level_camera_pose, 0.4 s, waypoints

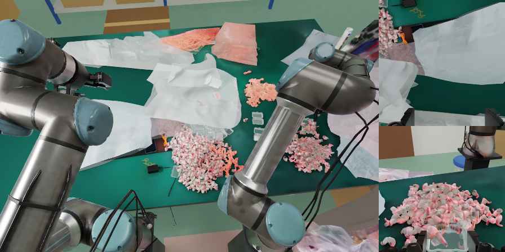R 537 856 599, -15 56 -81, -98 0 18, 54. L -303 498 476, -2 87 49, -100 -1 -2, 87. Camera 934, -1 83 55, 100 2 0
R634714400485556419402500518054 L424624369498587549400499498087

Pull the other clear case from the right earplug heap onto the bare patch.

R636707390489549414401500513013
